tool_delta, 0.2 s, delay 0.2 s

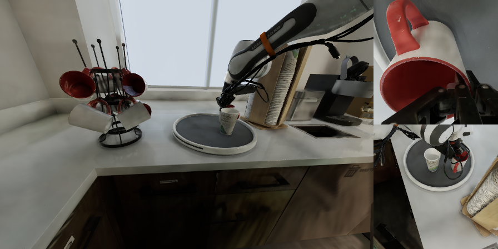R 219 213 706, -10 96 26, -87 4 -49, 7. Camera 326, 1 41 91, 100 -3 0

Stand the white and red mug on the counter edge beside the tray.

R518486445497499489493
